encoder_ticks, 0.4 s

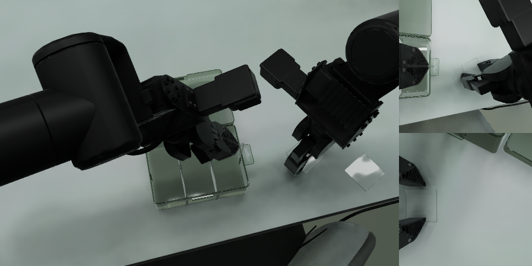R joints -71 -46 96 -86 -113 60 -34, 394 -241 10, 0 0 -100, 45 -89 0, 49. L joints -81 20 -102 -93 55 42 -22, 413 -96 98, -1 -50 -86, -100 4 0, 1. Camera 149 19 845, 37 -9 -93, -24 -97 0
1240,1520,3138,1070,764,2734,1667,49,1126,2280,886,990,2678,2528,1799,1

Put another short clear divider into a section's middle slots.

1242,1521,3140,1071,764,2732,1663,36,1132,2277,881,999,2672,2520,1798,0
